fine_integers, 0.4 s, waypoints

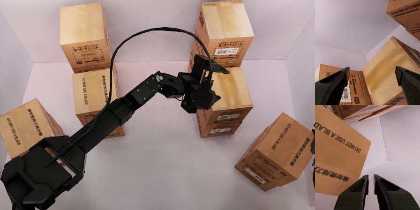R 273 -421 306, 70 18 -70, 72 -20 67, 6. L 391 -170 331, 21 -87 -45, -63 23 -74, 69. Camera 11 1 985, 44 0 -90, 0 -100 0
27278,-42124,30589,19615,17183,9835,636,39107,-16977,33070,10143,-23097,15372,6880

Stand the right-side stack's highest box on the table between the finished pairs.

42242,-37327,31299,16209,19038,13078,584,47974,-10046,37468,11764,-21494,16476,6880
